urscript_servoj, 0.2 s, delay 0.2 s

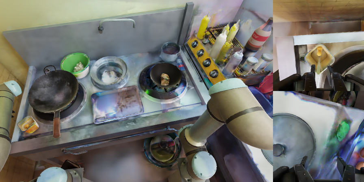R joints 6 -85 101 -107 -91 -13, 185 -865 221, 0 0 -100, 94 34 0, 62. L joints 114 -90 106 -106 -90 113, 380 686 222, 0 0 -100, 100 3 0, 26. Camera -121 -46 1085, 56 -3 -83, -9 -100 -2
servoj([0.1083, -1.4816, 1.7652, -1.8590, -1.5841, -0.2267]) # right
rq_move(76) # right
servoj([1.9892, -1.5679, 1.8512, -1.8573, -1.5739, 1.9720]) # left
rq_move(179) # left

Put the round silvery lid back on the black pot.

servoj([-0.1114, -1.4627, 1.7712, -1.8915, -1.5783, -0.6004]) # right
rq_move(180) # left
